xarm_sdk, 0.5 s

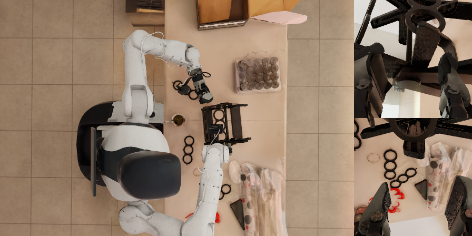R 378 38 365, 21 3 -98, 98 5 21, 66. L 306 269 232, 33 -94 -10, -39 -4 -92, 57. Camera 199 180 2010, -2 0 -100, 100 1 -2
right.set_servo_cartesian([378.0, 38.1, 364.7, 168.0, -0.9, 93.3])
right.set_gripper_position(468)
left.set_servo_cartesian([305.7, 268.8, 231.9, -96.1, -22.4, -158.1])
left.set_gripper_position(401)

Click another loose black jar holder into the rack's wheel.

right.set_servo_cartesian([363.4, -74.9, 296.2, 172.4, -0.8, 90.1])
right.set_gripper_position(471)
left.set_servo_cartesian([331.0, 282.2, 276.6, -109.1, -49.8, -150.4])
left.set_gripper_position(404)
